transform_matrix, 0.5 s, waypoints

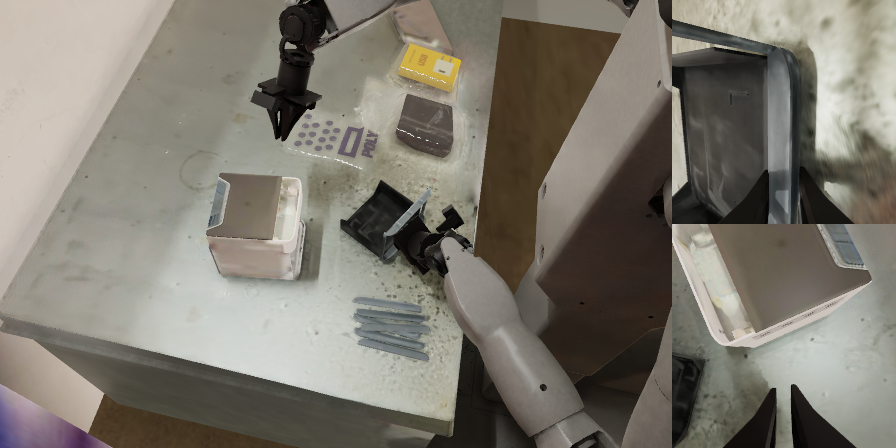R 612 -145 227, 13 48 -87, 96 -27 0, 9. L 345 -86 17, 38 -50 -77, -70 38 -60, 18. Camera 352 528 1058, 12 -51 -85, -98 -22 0
right matrix: 0.234 0.963 0.133 0.612 0.834 -0.269 0.481 -0.145 0.499 -0.002 -0.867 0.227; gripper: 0.009
left matrix: -0.597 -0.704 0.384 0.345 -0.775 0.383 -0.504 -0.086 0.208 -0.599 -0.774 0.017; gripper: 0.018

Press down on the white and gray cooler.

right matrix: 0.222 0.965 0.136 0.610 0.832 -0.261 0.490 -0.162 0.509 0.004 -0.861 0.235; gripper: 0.010
left matrix: -0.614 -0.692 0.379 0.346 -0.764 0.402 -0.504 -0.085 0.196 -0.599 -0.776 0.018; gripper: 0.000
